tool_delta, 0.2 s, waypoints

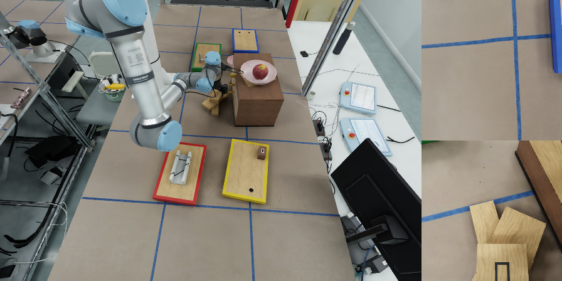R 43 925 997, 8 97 24, 95 0 -32, 88. L 147 774 1955, -4 99 10, -13 10 -99, 88. Camera 1006, 1 82 57, 100 -1 0

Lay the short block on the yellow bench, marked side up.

R502499508500500500500
